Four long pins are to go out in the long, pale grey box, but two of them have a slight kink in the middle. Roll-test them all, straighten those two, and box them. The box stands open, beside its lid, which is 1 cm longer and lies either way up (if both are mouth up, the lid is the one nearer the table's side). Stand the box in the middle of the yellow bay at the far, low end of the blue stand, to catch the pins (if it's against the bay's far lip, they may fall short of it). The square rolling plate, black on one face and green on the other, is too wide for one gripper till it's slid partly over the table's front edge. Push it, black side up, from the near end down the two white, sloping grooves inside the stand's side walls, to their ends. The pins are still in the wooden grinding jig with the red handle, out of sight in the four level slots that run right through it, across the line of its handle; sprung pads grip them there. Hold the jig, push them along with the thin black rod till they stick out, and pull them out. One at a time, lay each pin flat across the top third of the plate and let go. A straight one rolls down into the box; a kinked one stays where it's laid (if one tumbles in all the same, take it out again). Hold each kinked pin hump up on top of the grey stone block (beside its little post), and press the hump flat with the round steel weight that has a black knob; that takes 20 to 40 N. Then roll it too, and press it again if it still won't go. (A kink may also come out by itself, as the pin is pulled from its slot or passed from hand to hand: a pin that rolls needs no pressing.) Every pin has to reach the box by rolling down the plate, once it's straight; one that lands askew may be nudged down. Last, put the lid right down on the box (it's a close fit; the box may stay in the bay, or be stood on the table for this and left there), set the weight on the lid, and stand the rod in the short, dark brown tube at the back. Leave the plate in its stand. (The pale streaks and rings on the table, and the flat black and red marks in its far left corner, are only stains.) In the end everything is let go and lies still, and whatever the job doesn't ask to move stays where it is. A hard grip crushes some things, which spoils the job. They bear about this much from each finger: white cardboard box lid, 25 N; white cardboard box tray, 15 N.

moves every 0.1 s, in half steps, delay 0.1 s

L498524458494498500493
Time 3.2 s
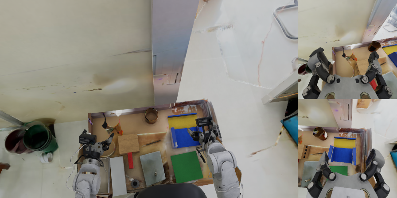C568 R562770317483560578598500522121e590762197 L440762308508526596600498492120e436754167

L498548416488494499493
L495564394484492501489
L497562392486494501492
L497562392486494499489
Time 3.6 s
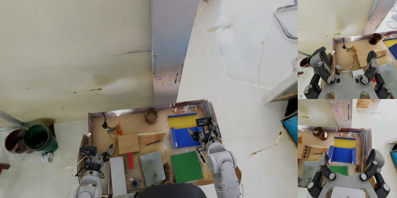C568 R562770317483560578598500522120e590762197 L440771293505532594600498496110e439747154

L495564390484494499492
L495562392484494501489
L495562392484492501492
L495560392484492499489
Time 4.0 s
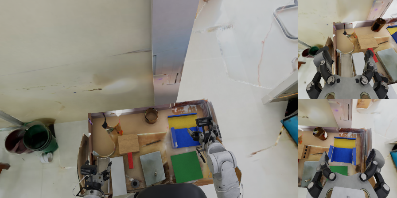C568 R562770317483560578598500522120e590762197 L439783272501541591600499500097e442735138

L497562390484494499492
L497566390484494501490
L497568390484494501493
L503572396488496499494
